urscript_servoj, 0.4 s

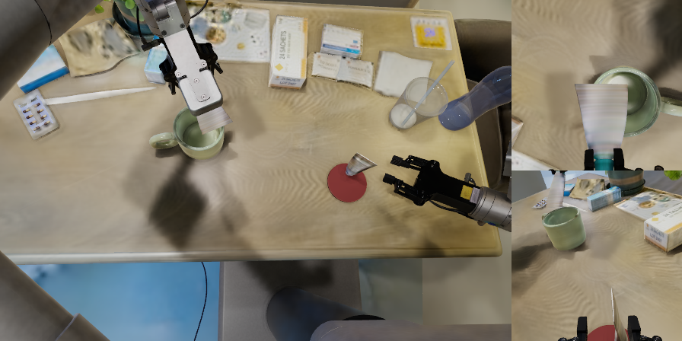R joints -29 33 -3 -116 25 11 44, 311 -107 132, 48 83 -29, 82 -54 -19, 37. L joints -112 45 128 -75 -18 -44 -69, 453 254 192, -11 -18 -98, -40 91 -13, 18. Camera 154 204 707, 27 -8 -96, -3 -100 8
servoj([-0.4998, 0.5847, -0.0465, -2.0168, 0.4340, 0.1997, 0.7606]) # right
rq_move(119) # right
servoj([-1.9477, 0.7786, 2.2373, -1.3119, -0.3173, -0.7758, -1.2007]) # left
rq_move(189) # left

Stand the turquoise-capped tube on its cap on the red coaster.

servoj([-0.4318, 0.5309, -0.0531, -1.8723, 0.5551, 0.0821, 0.8924]) # right
rq_move(115) # right
servoj([-1.8131, 0.9648, 2.1898, -1.4089, -0.4132, -0.7754, -0.8791]) # left
rq_move(255) # left
